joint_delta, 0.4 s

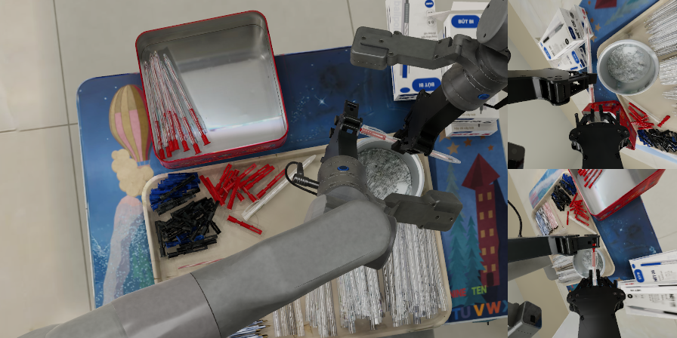R joints 41 40 -72 -70 21 37 59, 341 -164 116, -23 39 -89, 87 -32 -37, 9. L joints -22 4 78 -78 67 48 -47, 365 -84 118, 57 -13 -81, -72 40 -57, 12. Camera 158 52 1198, 15 -2 -99, -11 -99 0

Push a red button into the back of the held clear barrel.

R500500500500500500500491 L496527496468497496485488
